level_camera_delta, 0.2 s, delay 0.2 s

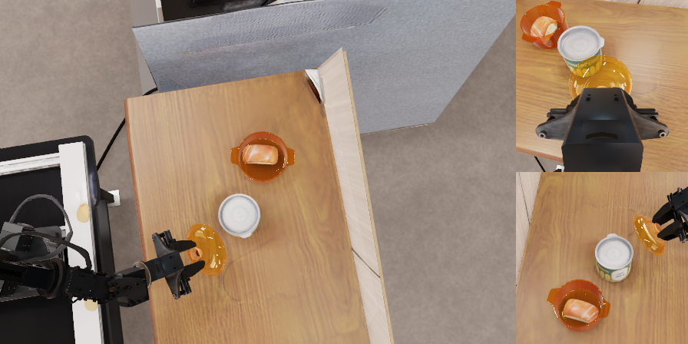R -104 850 15, 63 73 28, 36 5 -93, 22. Camera 915, 0 99 17, 100 0 0

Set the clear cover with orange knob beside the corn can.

R505503491491504521478
